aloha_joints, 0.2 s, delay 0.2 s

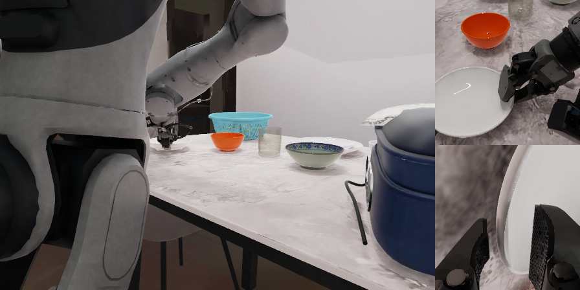R joints -20 -91 -25 -71 -76 2 51, 445 128 30, 65 30 -70, 63 30 72, 26. L joints 53 -22 -24 -76 64 -44 62, 388 270 219, 35 -94 0, -94 -35 0, 101. Camera -469 -392 222, 92 35 -18, 36 -93 0
[0.922, -0.377, -0.419, -1.321, 1.114, -0.761, 1.084, 0.84, -0.343, -1.589, -0.432, -1.243, -1.321, 0.041, 0.884, 0.21]

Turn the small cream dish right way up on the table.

[0.922, -0.377, -0.419, -1.321, 1.114, -0.761, 1.084, 0.85, -0.294, -1.526, -0.420, -1.419, -1.312, 0.049, 0.983, 0.22]
